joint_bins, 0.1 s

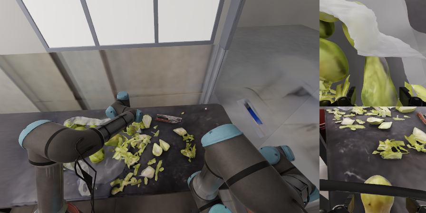R joints 14 -92 128 -92 -68 28, 283 -484 107, 23 60 -77, 93 -36 0, 87. L joints 65 -58 88 -112 -90 89, 631 162 69, -10 5 -99, 91 -40 -12, 75. Camera -44 -50 974, 70 -5 -71, -8 -100 -1

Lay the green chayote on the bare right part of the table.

128 128 128 128 128 128 255 128 129 129 127 128 128 220
